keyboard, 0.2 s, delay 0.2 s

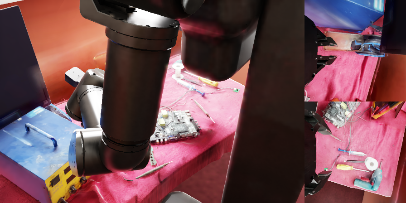R 196 560 1007, 0 100 0, 62 0 78, 107. L -207 629 745, -37 90 24, 53 -1 85, 30. Camera 677, 0 58 81, 100 0 0

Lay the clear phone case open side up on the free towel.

L> a1 f4 s1 e1
